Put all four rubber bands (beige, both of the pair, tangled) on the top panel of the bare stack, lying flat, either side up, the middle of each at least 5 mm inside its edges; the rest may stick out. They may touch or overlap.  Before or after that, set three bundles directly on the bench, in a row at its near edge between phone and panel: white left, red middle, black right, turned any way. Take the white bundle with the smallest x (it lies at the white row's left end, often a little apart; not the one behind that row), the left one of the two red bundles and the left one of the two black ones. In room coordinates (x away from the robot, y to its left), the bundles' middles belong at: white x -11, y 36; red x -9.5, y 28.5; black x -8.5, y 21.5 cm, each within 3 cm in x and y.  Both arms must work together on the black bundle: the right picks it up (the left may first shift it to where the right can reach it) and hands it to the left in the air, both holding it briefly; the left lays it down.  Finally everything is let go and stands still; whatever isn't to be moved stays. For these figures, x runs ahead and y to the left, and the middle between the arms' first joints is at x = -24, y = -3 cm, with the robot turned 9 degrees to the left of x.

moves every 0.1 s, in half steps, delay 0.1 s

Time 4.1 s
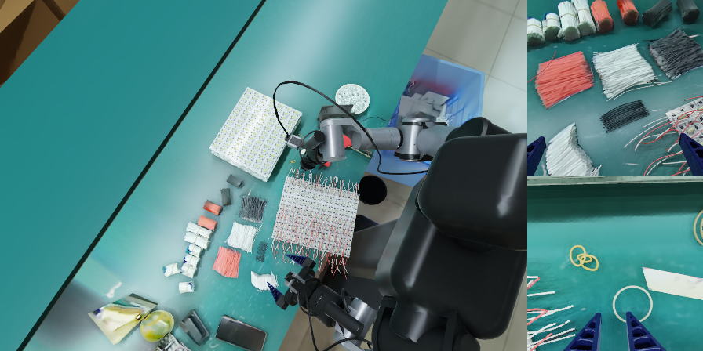C574 R541783343479597512547500588021e617715338 L511754244433555550560501580103e611695174

R500510502
R500512502
R500508500
R500504502
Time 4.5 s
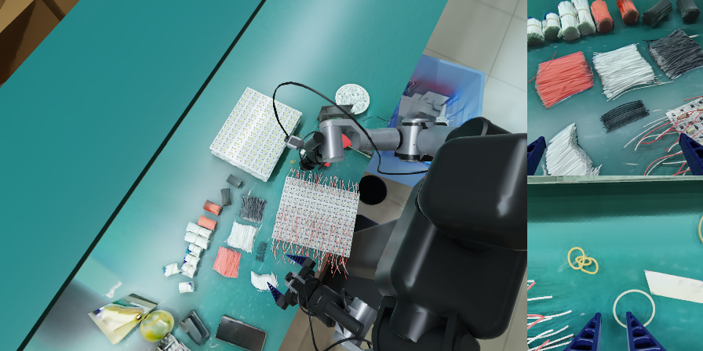C574 R541785343479597512547500588021e617715338 L511754244433555550560501580103e611695174

R500504502
R500504502
R500504502
R500506502
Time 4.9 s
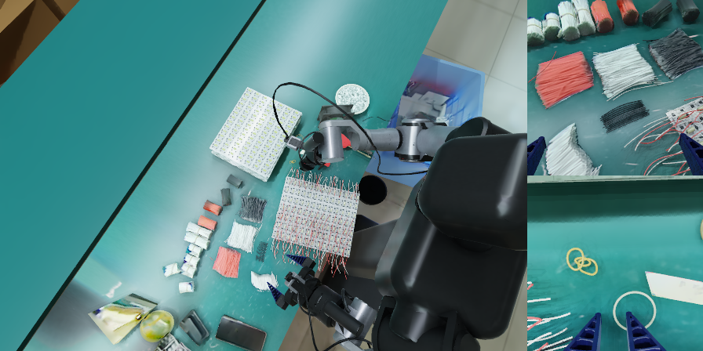C574 R541785344479597512547500588021e616715338 L511754244433555550560501580103e611695174

R500506502
R500500500
R500500500
hold
